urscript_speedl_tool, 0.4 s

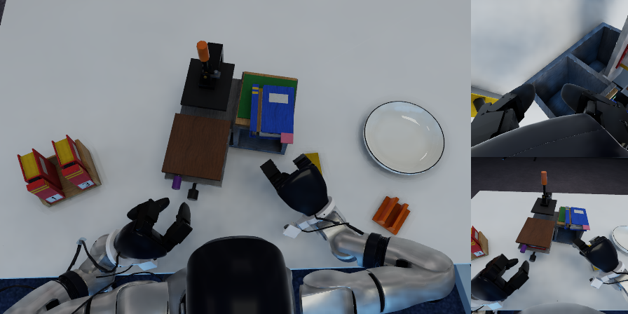R 86 762 260, -34 68 65, -72 -63 29, 30, tips -13 65 129, -14 103 127, -49 43 59. L -116 733 180, 46 23 86, 83 -47 -31, 36, tips 9 59 127, 10 104 134, 46 40 57. Camera 849, 0 93 36, 100 0 0

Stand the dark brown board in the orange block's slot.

speedl(in_tool([0.025, 0.075, -0.001, -0.68, 0.01, 0.25]), a=5) # right
rq_move(196) # right
set_thumb([0.000, 0.003, -0.001]) # right
set_index([0.000, 0.000, 0.000]) # right
set_middle([0.000, 0.000, 0.000]) # right
speedl(in_tool([0.001, 0.001, 0.000, 0.00, 0.00, 0.00]), a=5) # left
rq_move(144) # left
set_thumb([0.000, 0.000, 0.000]) # left
set_index([0.000, 0.000, 0.000]) # left
set_middle([0.000, 0.000, 0.000]) # left
